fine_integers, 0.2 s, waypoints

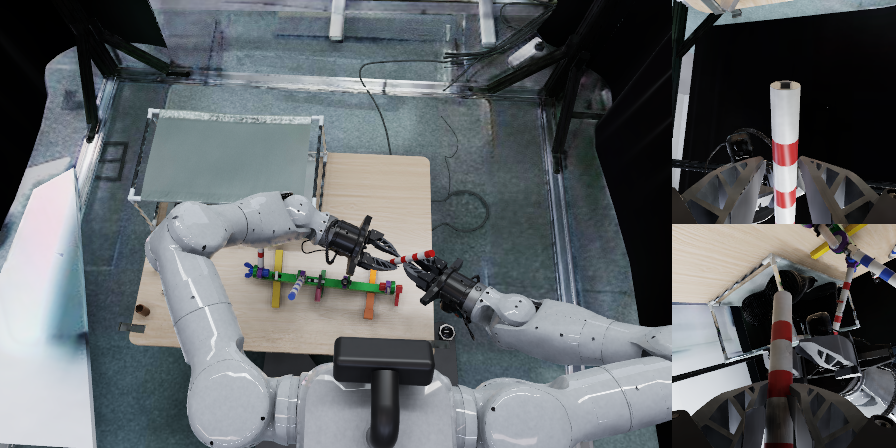R 339 -94 244, 56 78 -28, -72 62 30, 16. L 346 -63 217, -26 -92 -29, 97 -25 -4, 23. Camera -23 53 1304, 38 2 -92, 5 -100 0
33900,-9392,24376,-6066,18557,8691,1582,34560,-6326,21697,16307,12956,-12454,2268

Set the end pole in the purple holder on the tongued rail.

33845,-9233,24461,-6139,18591,8676,281,34464,-6445,21676,16206,13009,-12434,3008
